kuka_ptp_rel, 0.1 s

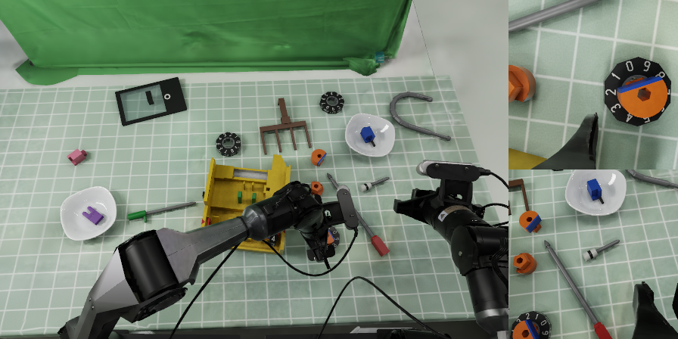R joints -7 55 -42 -1 41 1, 263 -324 205, 63 -7 -77, -8 -100 3, 24. L joints -60 123 -98 -7 51 25, 231 -148 66, 7 -33 -94, -99 -17 -1, 81. Camera -1 -1 860, 44 0 -90, 0 -100 0

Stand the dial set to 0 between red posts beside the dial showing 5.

R: GRIP(23.0)
L: PTP_REL {A1 0.00, A2 0.06, A3 -0.13, A4 0.00, A5 0.04, A6 -0.02}
L: GRIP(81.8)
